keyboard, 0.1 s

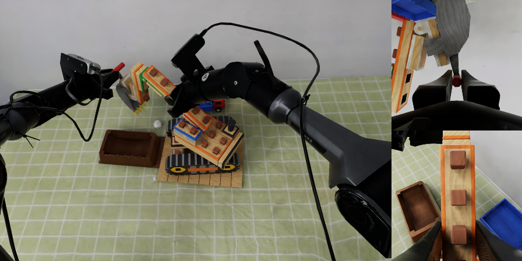R -75 505 422, -63 66 41, 56 1 83, 31. L -243 528 515, 56 34 75, -82 12 56, 12. Camera 711, -4 84 54, 100 5 0

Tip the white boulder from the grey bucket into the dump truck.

R> f1 x4 L> x5
